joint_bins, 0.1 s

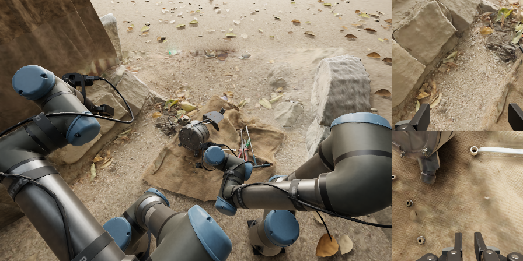R joints -24 -84 -145 -32 74 64, 335 -62 58, 34 1 -94, 0 -100 -1, 17. L joints -45 -53 -109 -85 72 40, 373 365 446, 50 2 -87, 2 -100 -1, 88. Camera -121 22 964, 62 -3 -79, -5 -100 0

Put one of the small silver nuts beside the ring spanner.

131 117 132 139 129 130 48 128 128 128 128 128 128 255
